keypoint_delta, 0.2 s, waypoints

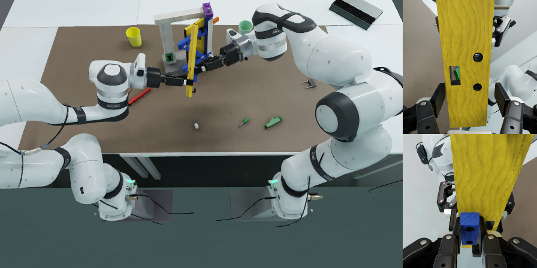R -17 711 571, -89 10 -44, -26 68 68, 22. L -45 741 543, 96 26 7, 24 -69 -68, 69. Camera 1034, 0 92 40, 100 0 0

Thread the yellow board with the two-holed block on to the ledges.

R502501501494512514505482484 L500499499502499500497505506
